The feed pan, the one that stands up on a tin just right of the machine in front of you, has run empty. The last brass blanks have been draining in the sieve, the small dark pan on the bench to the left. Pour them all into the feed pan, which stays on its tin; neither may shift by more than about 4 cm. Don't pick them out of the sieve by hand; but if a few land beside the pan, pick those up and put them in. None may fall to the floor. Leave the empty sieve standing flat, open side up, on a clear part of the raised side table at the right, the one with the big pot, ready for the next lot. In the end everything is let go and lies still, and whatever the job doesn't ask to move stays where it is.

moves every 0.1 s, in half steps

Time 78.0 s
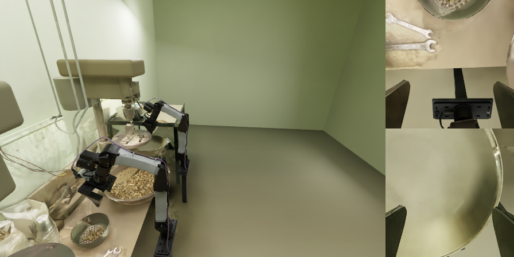C523 R412660590453588502508502600087 L393657410457590509512496599087

L491516491502494500465
L480534484502486502465
L467556473504478502479
L456562462507468505500
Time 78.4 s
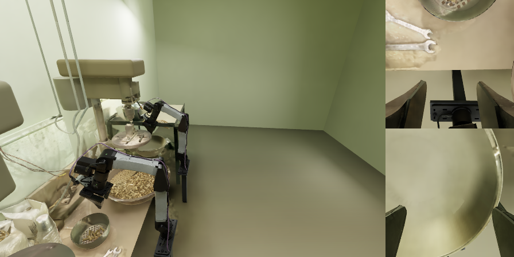C523 R412660590453588502508502600087 L391665408460591508507494600052

L441570451507460511500
L431580446509454513500
L422592443509452515500
L416598441507450515500
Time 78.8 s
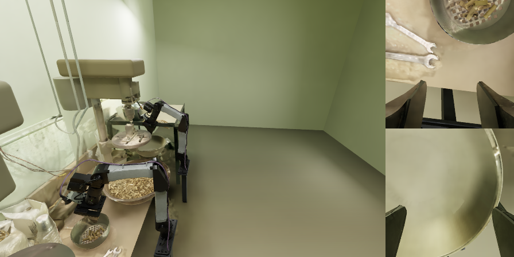C523 R412660590453588502508502600087 L385681401459591504486490599052

L417600449507456513500
L422596457505462514500
L433582468503472514500
L443572475501478514500
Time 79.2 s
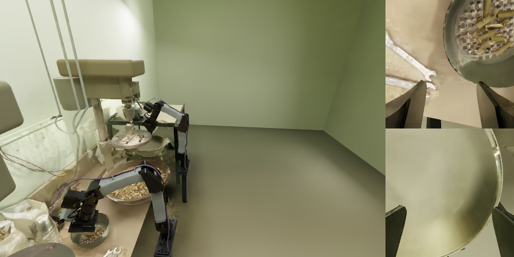C523 R412660590453588502508502600087 L376698396457590500471487595052

L454556480501484512500
L462546481499486510500
L472526484499488508500
L483512488501490506500
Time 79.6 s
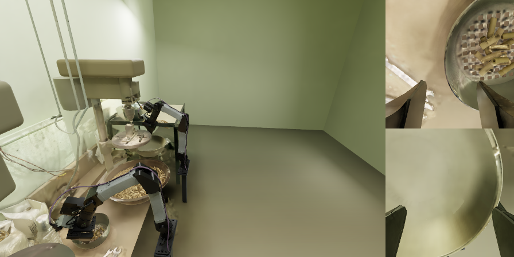C523 R412660590453588502508502600087 L372704395454589498468486594052

L489504491500492504500
L493504493500494502500
L497506492
L497506492
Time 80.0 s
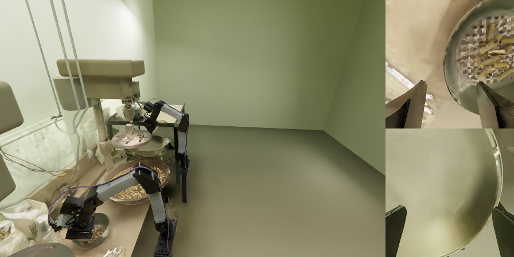C523 R412660590453588502508502600087 L371704394453588497467485593052

L499506494
L502506496
L502504498
hold
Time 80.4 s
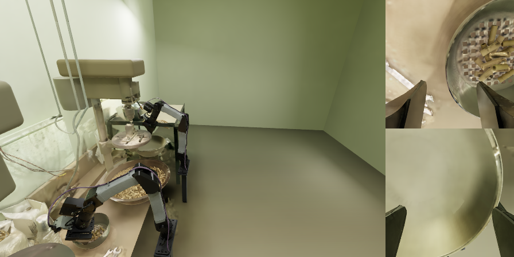C523 R412660590453588502508502600087 L371705394453588497466485593052

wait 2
L500520500
L498538502
L498560502
L492568503
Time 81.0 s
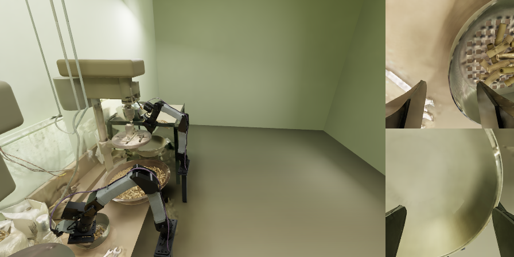C523 R412660590453588502508502600087 L372712394455589497465486592052

L486562503
L482552502499502508500
L480536502499502508460
L480526502499502508460
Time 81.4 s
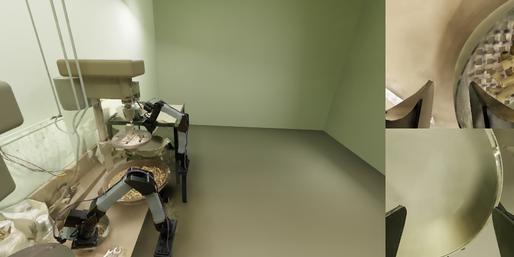C523 R412660590453588502508502600087 L372722394455589497464485592025

L480512504499502508463
L492508499496502504486
L500506496
L502508496
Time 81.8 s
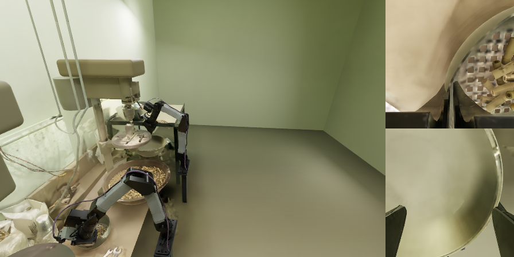C523 R412660590453588502508502600087 L370722395453588498465483592003

L500508496
L502508496
L500508496
L502508496
L500492496
L500478496
L500448496
L502420496
L501378494496504500497
L500340496498508504497
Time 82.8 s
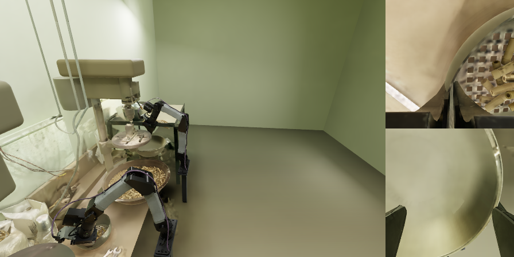C523 R412660590453588502508502600087 L373718393459591495463488592004

L496306496501514512497
L500284496503518516497
L510290501504520518497
L521308510507524515497
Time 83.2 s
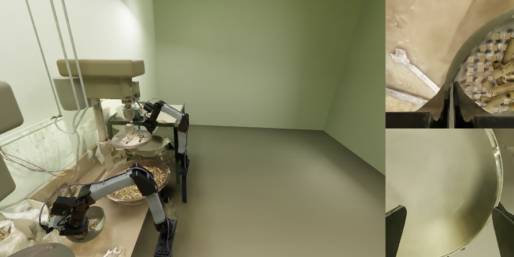C523 R412660590453588502508502600087 L370699388458591493465491593003

L528342521509524511497
L531364527511524509497
L523398532511520511497
L515424535511516511497
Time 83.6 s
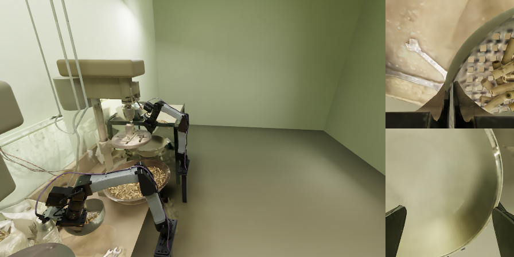C523 R412660590453588502508502600087 L373683386458591495471492595003

L509442533511512511497
L505444532511512513497
L499440530510510517497
L495440529510510519497
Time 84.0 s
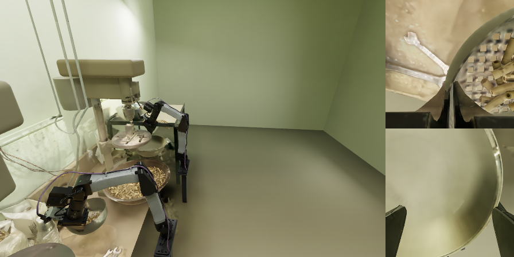C523 R412660590453588502508502600087 L374683387460592497472491596003

L492444527508510519497
L496454522507508515497
L502466518505506512497
L501480512503504506497
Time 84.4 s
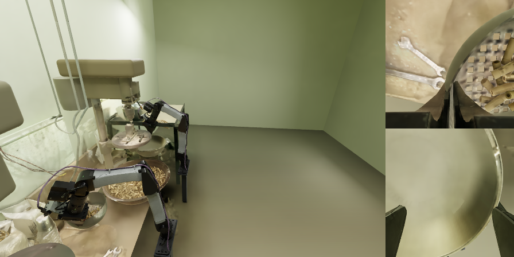C523 R412660590453588502508502600087 L374677390454589501476486596003

L501494506
hold
L496506498
L496504498
L496504498
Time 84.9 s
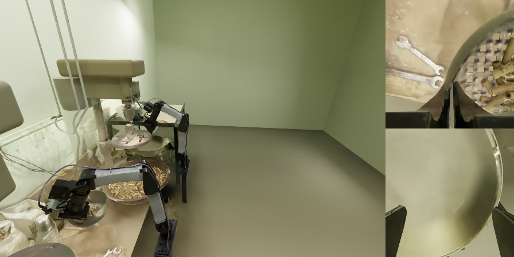C523 R412660590453588502508502600087 L374676390453588502477485596003

R506494481502496502465 L511502509500502498497
R515486462505492506465 L528498518500508498497
R526476433507484511479 L553494533499514494497
R540464416510482517500 L577492549501520492497
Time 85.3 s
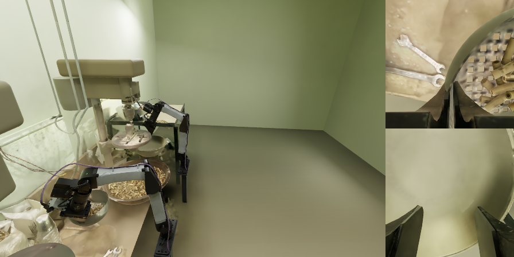C523 R413659582451587499499501600052 L377674392453588502480486597003

R551456403508480525500 L603496571503528488497
R555454398507478530500 L618500581503534484497
R557458396501476532500 L633508592502538482497
R552460395495474535500 L642514599502540482497
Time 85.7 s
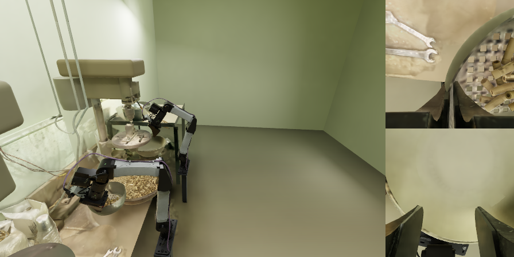C523 R423653563441580489477496597052 L393670404455589509496488599003

R552464391487472533500 L646524601504542484497
R552464387481470534500 L648528601504542484497
R552468385475470528500 L644532599503540484497
R549472381468472525500 L640534600500538482497
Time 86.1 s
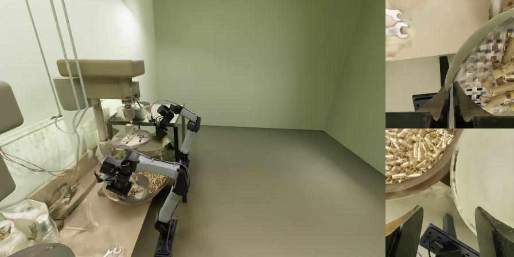C523 R436650542438571467451499587052 L414669422458588521523488597003

R547480377468476519500 L636534598500532480497
R544486371467478515500 L629536592496524480497
R540494366469486509500 L619536587494516480497
R536500364470494507500 L608534584490508483497
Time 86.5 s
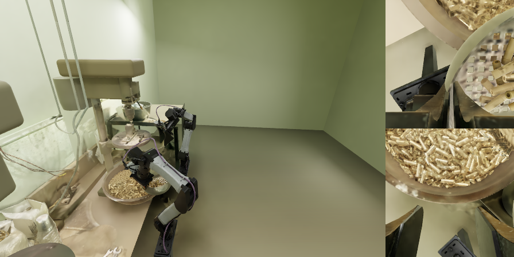C523 R446651524444565448435504576052 L434670440467588535549485586004

R527510363474502504500 L589532576489496487497
R521518363478508504500 L569530572487488493497
R508526373480514502500 L546528564488480497497
R499528382480520502500 L528524562488480503497
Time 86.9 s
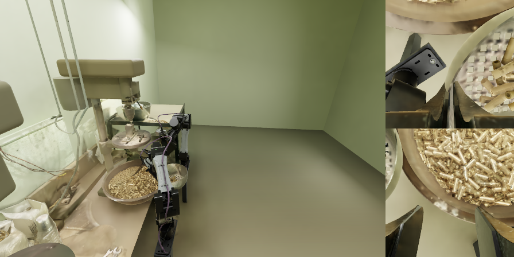C523 R453657503448564443430507571052 L453671452480591538563482576004

R487522405480524502500 L511516555493480507497
R480520419482524504500 L505508550499482510497
R481508448484520503500 L491500537503482510497
R485496469486514503500 L485500530503484510497
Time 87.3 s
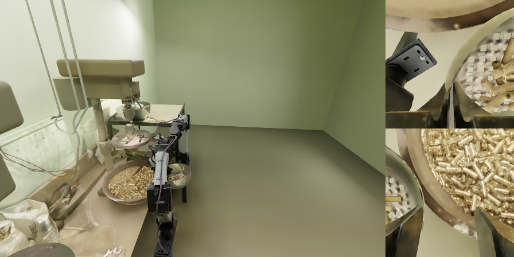C523 R452664491444562445436510576052 L458673457481593533561485578004

R488488483488510503500 L478502526503486510497
R491488489490508505500 L476502522501488512497
R491490491492508505500 L476502522501488512497
R493492493492506505500 L478502522501490512497
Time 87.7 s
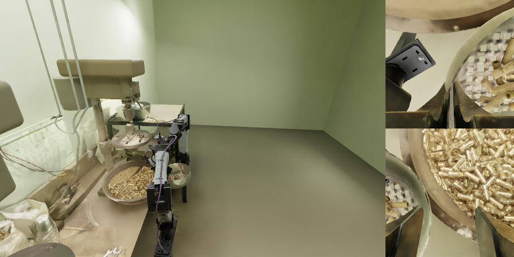C523 R452662489442560444438512578052 L458674458480593532559486580004

R495494494494504503500 L480502520501492510497
R496498496 L484500518505494508497
L489498515507496505497
L495496513506498503497
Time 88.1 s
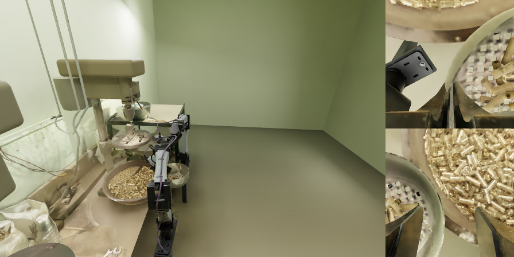C523 R451662488441558444439513578052 L456674459475592531556487582004

L499498508
hold
hold
hold
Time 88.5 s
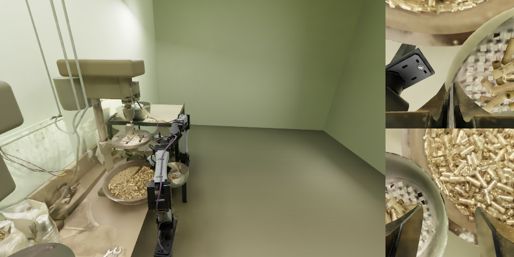C523 R451662488441558444439513578052 L455674460474591532556487582004

hold
R502514498
R501528494
R503542490
R503542486
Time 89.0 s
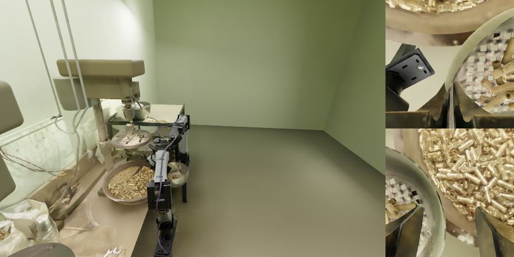C523 R451668488441560446439511579052 L455674460474591532556487582004

R504534484494500501500
R504526482492500501500
R504514484490500501460
R503508486492500501460
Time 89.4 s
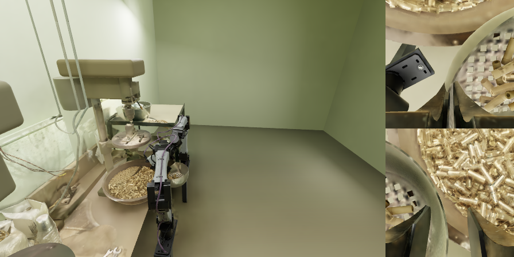C523 R451675486441560446439512578025 L455674460474591532556487582004

R501498488492500501463
R500496496496502502486
R498498500498502502491 L504502498
R498498500498502502491 L504502498
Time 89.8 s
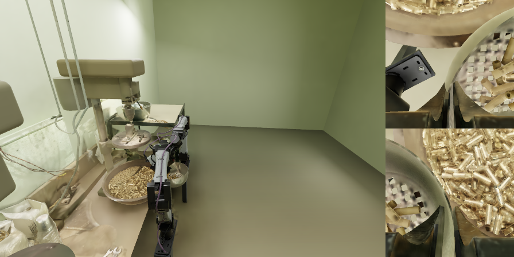C523 R452676485442559444439514578009 L455674460473591532556487582004

R498498500500500502491 L504502498
hold
hold
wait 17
L502502500498500498540
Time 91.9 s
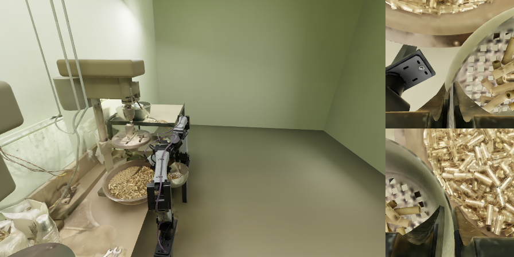C523 R452676485442559444438513578008 L455674460474591533556486582009

L502502500498500498540
R498498500498502500493 L496502498496500500530
R503482484486502495494 L487504487491500507500
R504482484483502494494 L484506483489500509500
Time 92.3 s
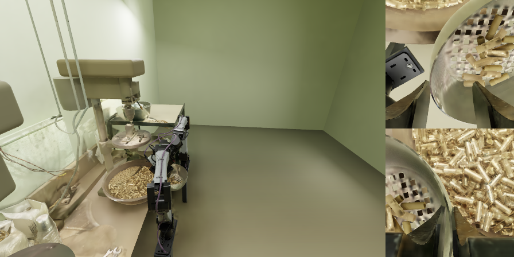C523 R451678488440561448438505578007 L458673462479590537556480581043

R504482484483502494494 L484506483489502509500
R504482484483502494494 L484506483489502509500
R504482484486502495494 L484484481495502509500
R504482484486500495494 L486464481503500508500
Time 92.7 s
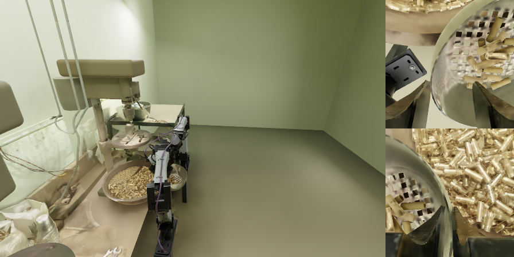C523 R451678487440560448439507579007 L457672462477590537557481580043

R505484486488500497494 L482436476513500509500
R505486487490498497494 L479420468519498508500
R509478505496494500494 L460430439516498519500
R512472523500490502494 L446446415509496527500
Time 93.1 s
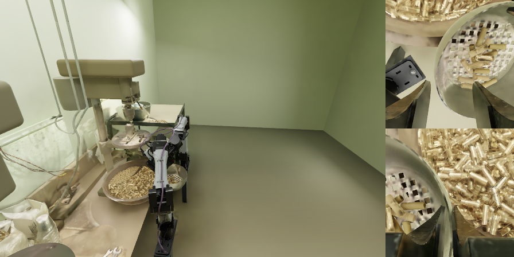C523 R451677486440559446439511579007 L453661460473585546556475579043

R513460549507486505494 L436472397499496534500
R515450573511480509494 L434482398494498539500
R511444599517478514494 L440490411491502535500
R507444614522476516494 L449498424489506531500
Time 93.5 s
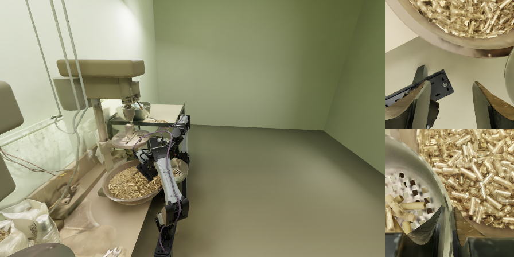C523 R452669494441556442435510575007 L441655441451576543550484585043

R496446627524480518494 L465504451488512523500
R488448636524484518494 L476502480492520519500
R477450645522490520494 L486498505499524514500
R474450651520496520494 L492496517505522510500
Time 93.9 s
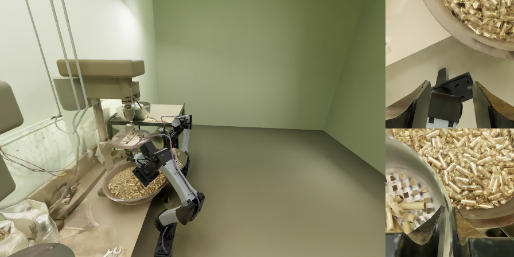C523 R450660511439554441432503573007 L438656433446575537550494586043

R470454655520504520494 L494496523507518507500
R470458655520508522494 L494496523507514505500
R474464651522516524494 L494496521509510505500
R477468647522520524494 L494496521509508505500
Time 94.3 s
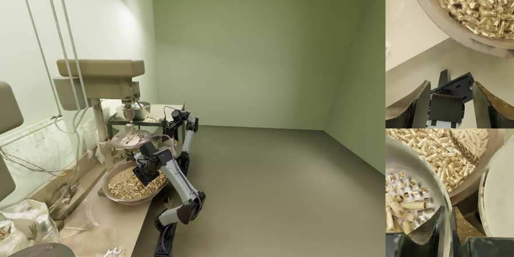C523 R442650539425545451443494582007 L438656434447574540555494583043

R483466636524526526494 L496496516508506503500
R480464632525534528494 L495496511506504503500
R481456618529536531494 L497496506
R476452611531540531494
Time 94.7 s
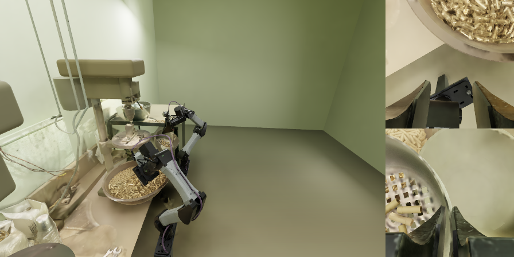C523 R438645562410536474466483592007 L437655436447572544557493582043

R467444595533540535494
R458432590534542539494
R446424569538534541494
R430426549546524538494
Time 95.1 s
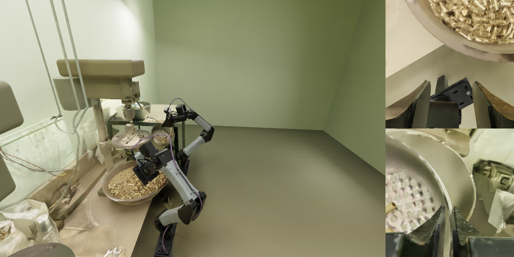C523 R434637581403522508500466594007 L437655436447572544558493581043

R413438534555512533494
R405444533561512530494
R398452530567506528494
R395456518573498525494
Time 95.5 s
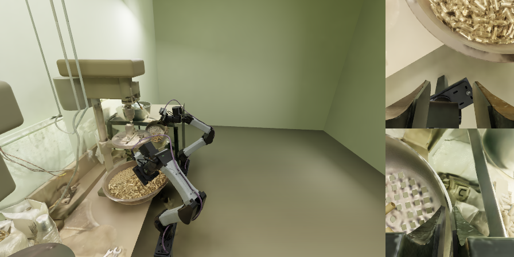C523 R422634589403509523515445582007 L437655436446572544557493581043

R398460507577490525494
R408462503581488527494
R421464489581482529494
R432462478583478530494
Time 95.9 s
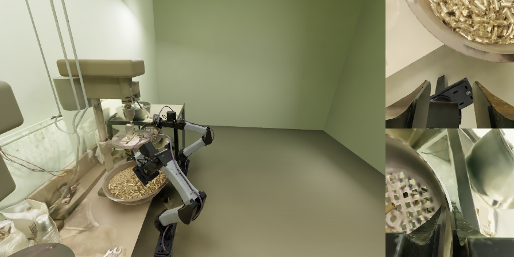C523 R409638593402499522515424563006 L437655436446572544557493582043

R450462460582472535494
R463464449580470537494
R488458435578466543494
R509452425577466547494
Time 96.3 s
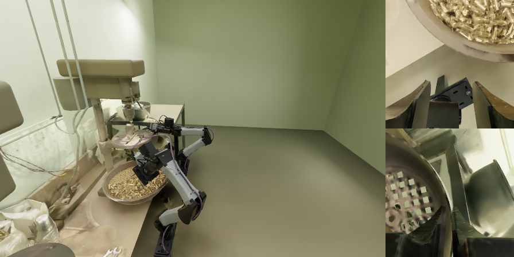C523 R401644589401491509512412545006 L437655436446572544557493582043

R531444419577466553494
R544438414576466557495
R556438412574468561495
R564440408574470561495
